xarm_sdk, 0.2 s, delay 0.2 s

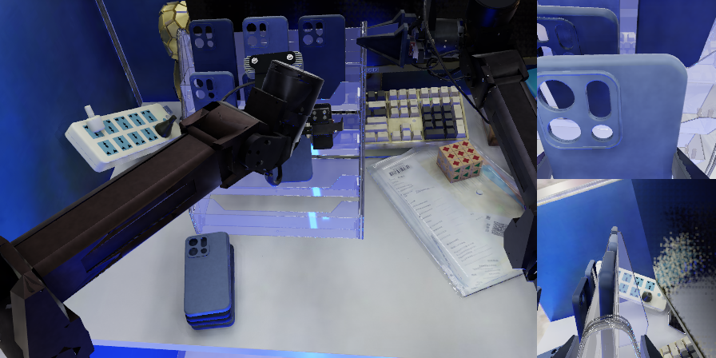R 578 -32 301, 6 100 5, 95 -5 -30, 41. L 426 90 262, 81 1 -59, 3 -100 2, 71. Camera -121 2 766, 65 15 -74, 9 -99 -12
right.set_servo_cartesian([578.4, -31.6, 301.3, -81.4, -72.3, -11.9])
right.set_gripper_position(396)
left.set_servo_cartesian([426.5, 89.7, 261.7, 178.1, -54.1, 3.4])
left.set_gripper_position(684)

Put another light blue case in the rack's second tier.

right.set_servo_cartesian([578.6, -31.4, 301.2, -81.4, -72.3, -12.1])
right.set_gripper_position(248)
left.set_servo_cartesian([462.2, 56.5, 296.2, 177.3, -69.6, 3.2])
left.set_gripper_position(565)
